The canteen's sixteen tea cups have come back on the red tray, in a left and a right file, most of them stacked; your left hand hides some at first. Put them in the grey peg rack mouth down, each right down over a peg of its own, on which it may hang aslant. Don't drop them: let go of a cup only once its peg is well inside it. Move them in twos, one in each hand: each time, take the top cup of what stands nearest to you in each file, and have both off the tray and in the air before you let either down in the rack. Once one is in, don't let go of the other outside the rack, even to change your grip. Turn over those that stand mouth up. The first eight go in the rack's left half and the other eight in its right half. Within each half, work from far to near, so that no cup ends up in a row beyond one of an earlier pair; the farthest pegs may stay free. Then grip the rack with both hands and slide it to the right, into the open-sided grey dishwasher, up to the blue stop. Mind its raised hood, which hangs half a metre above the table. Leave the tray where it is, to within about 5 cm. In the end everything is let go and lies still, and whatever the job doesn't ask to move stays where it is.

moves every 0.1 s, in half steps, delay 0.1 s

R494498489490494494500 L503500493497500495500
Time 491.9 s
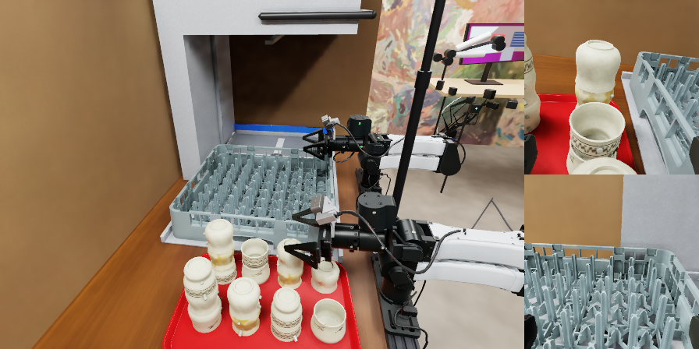C529 R535603491400501510510500600094 L512609378404512527525486596094

R489496478483488489500 L504498489495498489500
R479484462470478484500 L508486482493498485500
R476460446459470489500 L513464477491498488500
R467450433446464487500 L518450470490498490500
R463448422440462486500 L520452469488500490500
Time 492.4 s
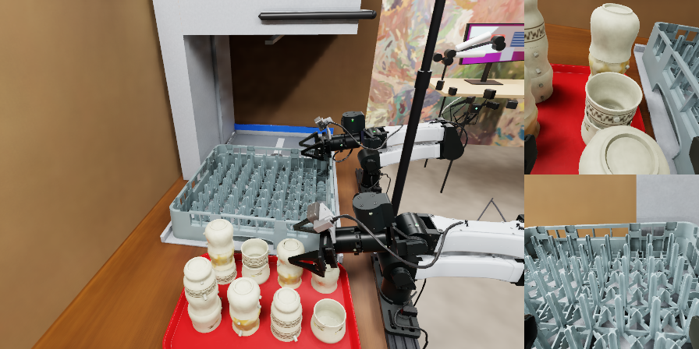C529 R531606486402519498501517599094 L515615372407531521518487597094

R457444413433460482500 L523456466485500489500
R453442408426458479500 L525460466483500487500
R449436407422458478500 L527462465481500488500
R449436405419458475500 L527466463479500488500
R450434402420458470500 L526474462477500487500
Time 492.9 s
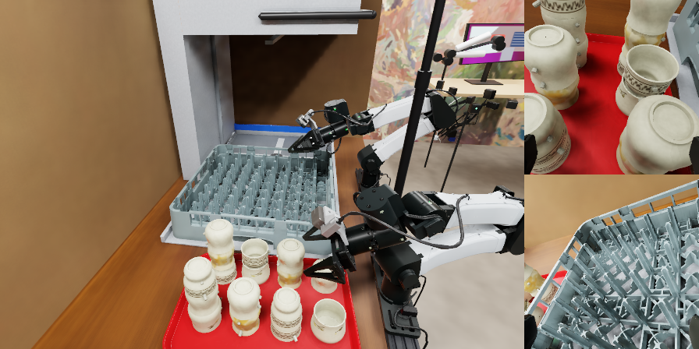C529 R520601472411530466489559580094 L522615362414550510507492599094

R450432402419458466500 L524480460472502486500
R449428405421458464500 L522486458470506486500
R451432408422458462500 L519490457468508486500
R455436414428458458500 L517494457468512486500
R457438417431456458500 L517496457468514486500
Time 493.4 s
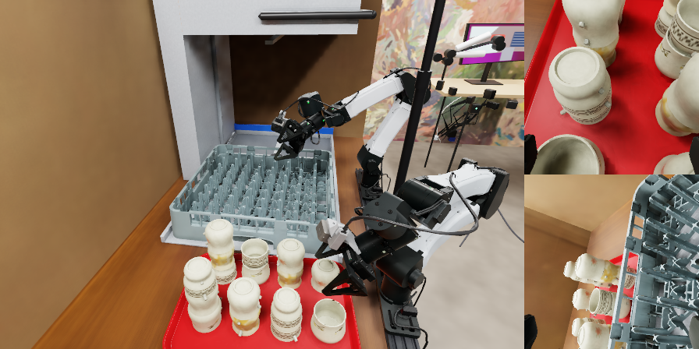C529 R507594456430526434496591541094 L528619352425567499502504600094

R459438423438458458500 L516498460468516486500
R464442428444458457500 L514498460469518488500
R470446437450460460500 L510496463471520490500
R474450444457464462500 L509494465476518491500
R482458453467468468500 L504490472478518494500
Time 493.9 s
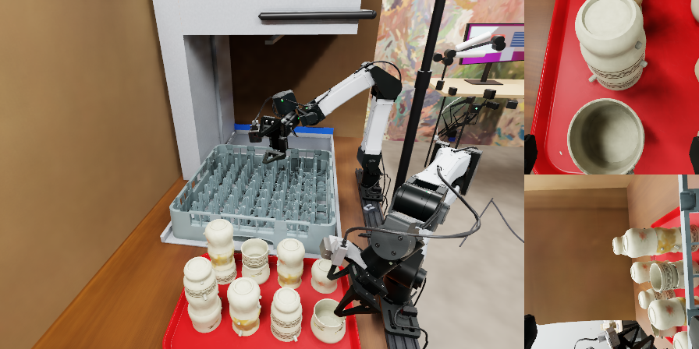C529 R496587445452516414517598508094 L533625344436577494508515598094

R487462460472472473500 L501488475481516498500
R496468472482480485500 L496482482484512501500
R502474481488486492500 L494478489489508505500
R503476487494490499500 L492474492491506506500
R502480489497492503500 L492474492493504506500
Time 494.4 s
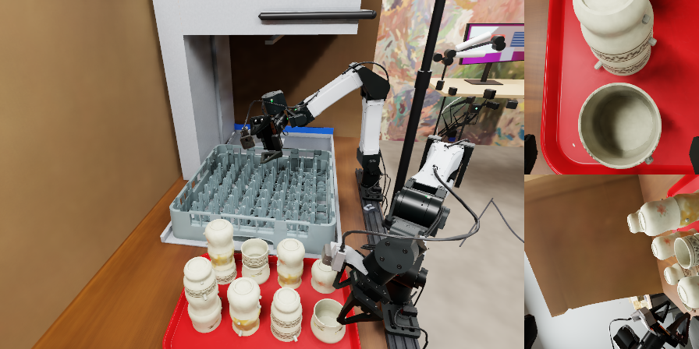C529 R495585441462511408530596499094 L534627342439579493515520597094

R500482490499494504500 L492474490493502506500
R498482490499494504500 L492474490493500508500
R499486494 L492480493495500507500
R499494496 L495486497
L496490499
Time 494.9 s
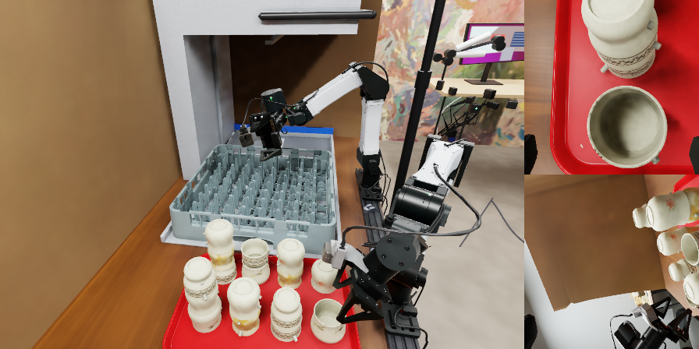C529 R495583440464510407528596499094 L534625341437578492515523596094

L496492499
L498496500
hold
hold
hold
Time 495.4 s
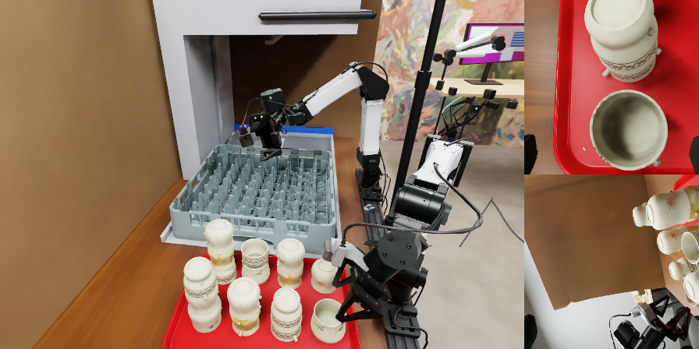C529 R495583440464510407528596499094 L533624341436577492515523596094

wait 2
L498514500504504491500
L494528501511506483500
L490554502520510471500
L491576506524514460500
L493576508520512461500
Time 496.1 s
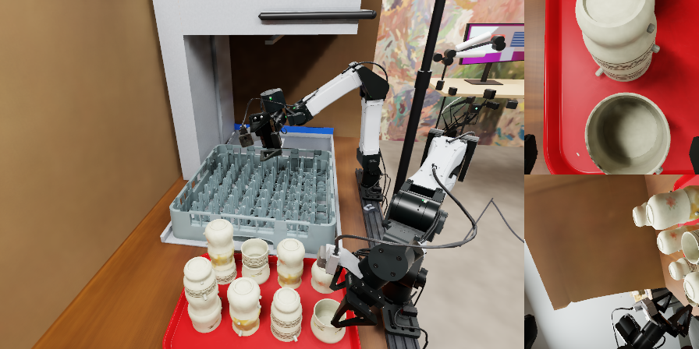C529 R495583440464510407528596499094 L531630341444583503522512597094

L497566507513510464500
L501546504507506474500
L505534503504502481500
L504520501499500488500
L504512501500500492500
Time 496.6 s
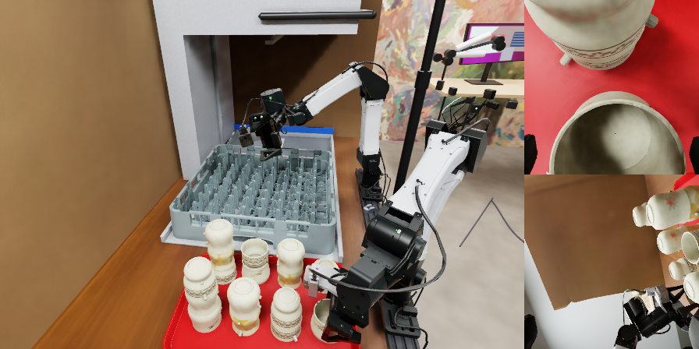C529 R495583440464510407528596499094 L530639342457590512529501596094

L507510503500500492500
L507510503500500492500
L505508503499500494500
L505508503499500494500
L505508503
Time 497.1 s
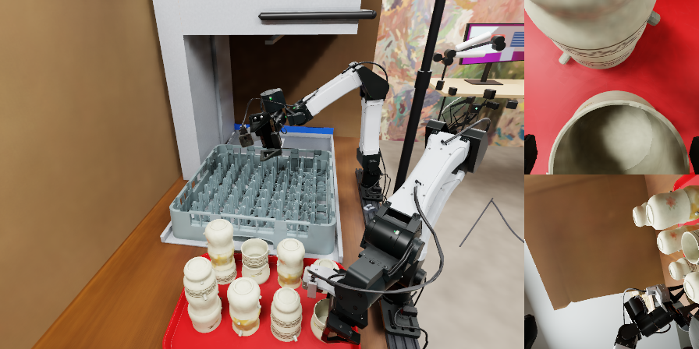C529 R495583440464510407528596499094 L530640342459590511530501596094

L504506501
L504506501
L502504502
L502502502
L500502502
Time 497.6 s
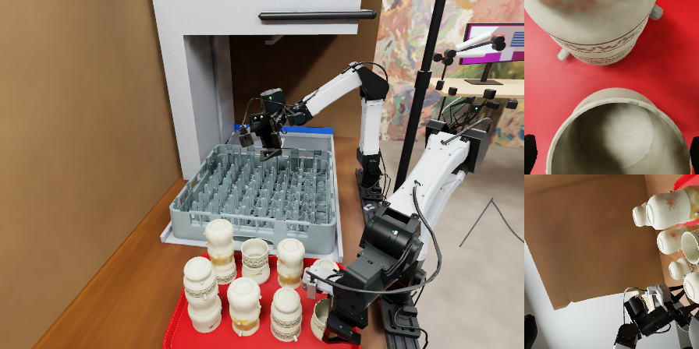C529 R495583440464510407528596499094 L530640342460591511529501596094

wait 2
L500502502502500500460
L500502502502500500460
L500502502502500500460
L500502502500500500460
L500502502500500500460
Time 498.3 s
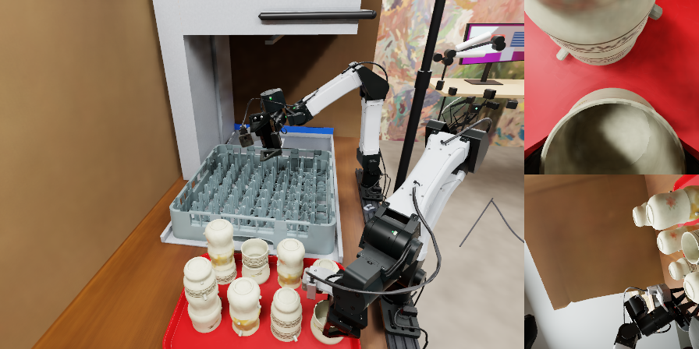C529 R495583440464510407528596499094 L530640342460591511529501596068

L502502502500500500460
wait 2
L502490502497498505490
L502480500494496510490
L506458499489494517490
L513448501487490523490
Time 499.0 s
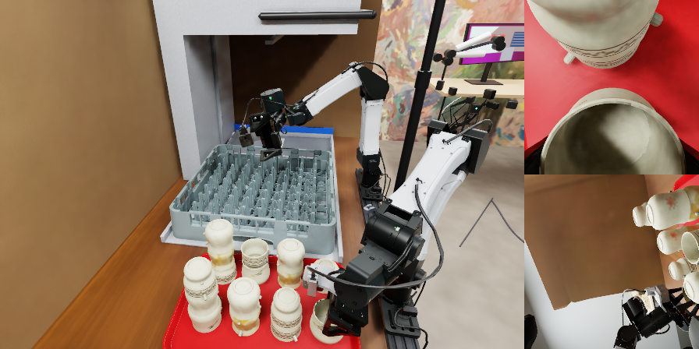C529 R495583440464510407528596499094 L530637342457590508529506596068

L512434510491486524490
L510428516497480525490
L504422528511476522490
L494406528516474525490
L481394537521474532490
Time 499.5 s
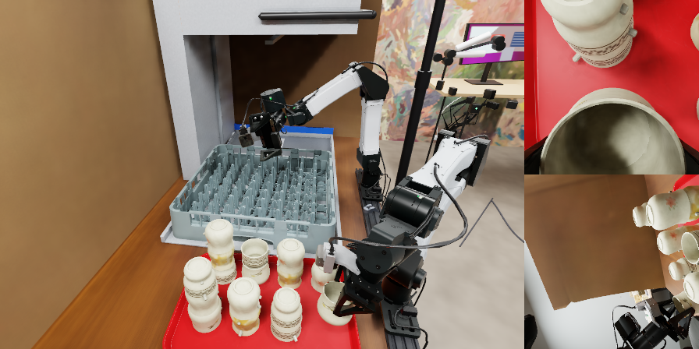C529 R495583440464510407528596499094 L534625346446584500516511598068

L474394549528478535490
L464396561537484539490
L457396567545488539490
L449400577553496538490
L444402582559502538490
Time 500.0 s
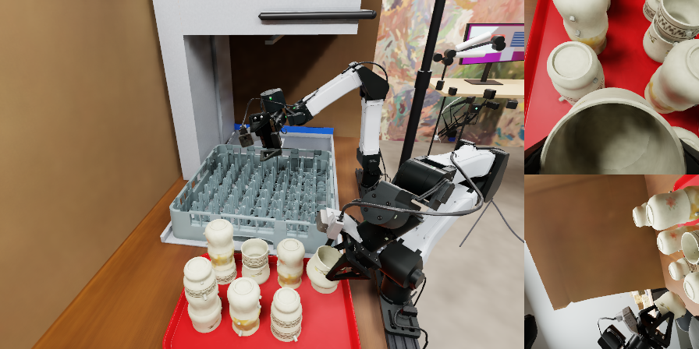C529 R495583440464510407528596499094 L527609357429570511509494599068

L442410592566508531490
L446418598573512523490
L447434604578516512490
L449454605582520501490
L453476606583524486490
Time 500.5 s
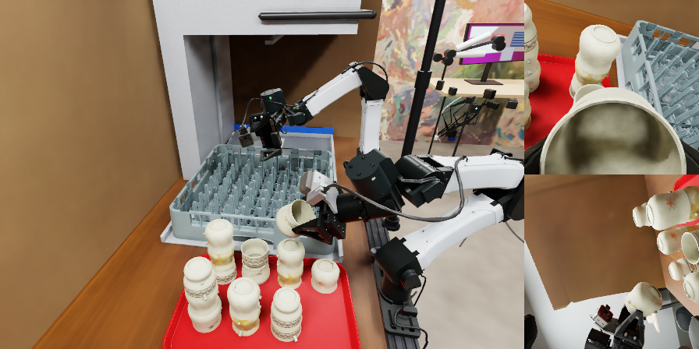C529 R495583440464510407528596499094 L512592376419540543527461588068

L457484605581526478490
L459486603578526473490
L462488598575526469490
L467492591570526464490
L468498587565528461490
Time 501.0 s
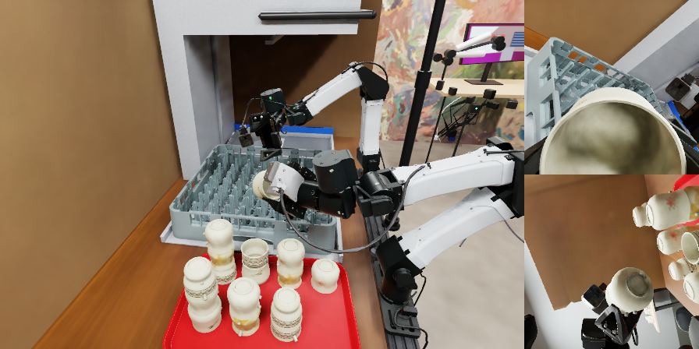C529 R495583440464510407528596499094 L500587397432516571539425554068

L472498580559528463490
L473500573553526462490
L477504564547524461490
L477502556542522466490
L481496543535520472490
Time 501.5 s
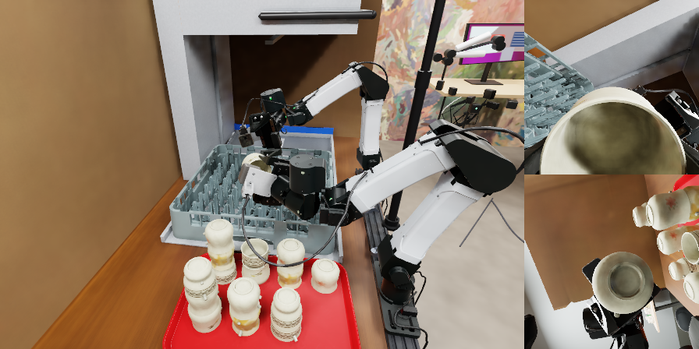C529 R495583440464510407528596499094 L493586413447498585533407519068

L483492534528516478490
L488484521519510486490
L490476512511506495490
L493470506507502503490
L493470504503502505490
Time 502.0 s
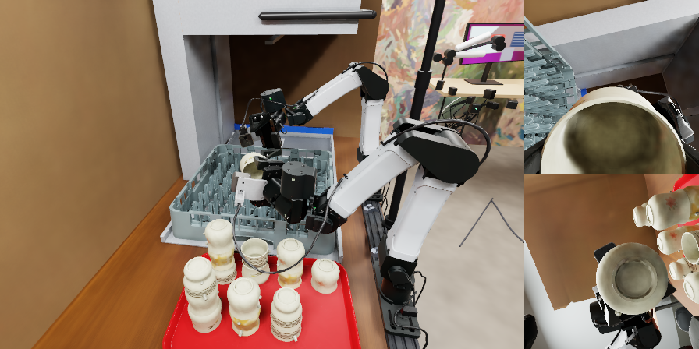C529 R495583440464510407528596499094 L492589418452495587521402506068

L493472504504500507490
L492470502502500508490
L494478501501500506490
L496488501
L498496500
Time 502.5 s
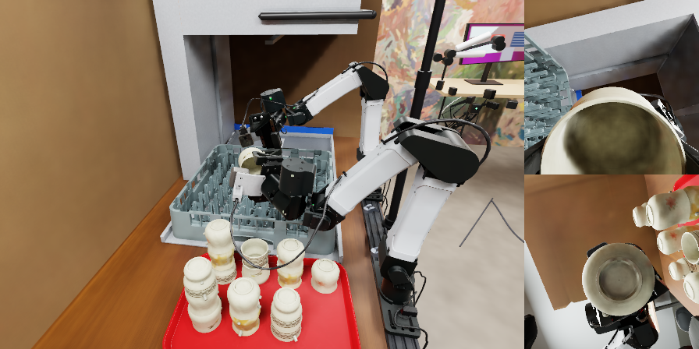C529 R495583440464510407528596499094 L491586418452493587524403505068

hold
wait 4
R497504486502504500500
R492508471504508499500
R484512444508516498500
R475516430512526497500
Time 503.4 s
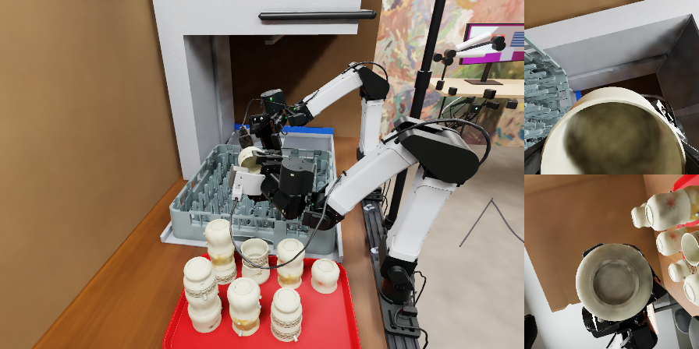C529 R494583435463512408528596501094 L491585418452492587524403505068

R471514433510532498500
R466510448508536498500
R467506472506534499500
R473506488503528497500
R480504500502520498500
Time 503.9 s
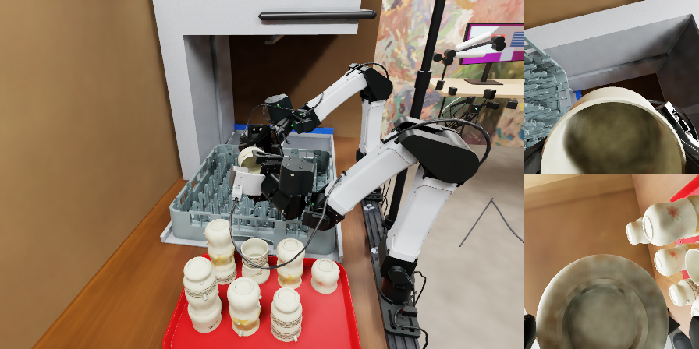C529 R491586422451518415529596504094 L491585418452492587524403505068

R485500505500514498500
R491498506500508500500
R495498503
R498496502
R498496500
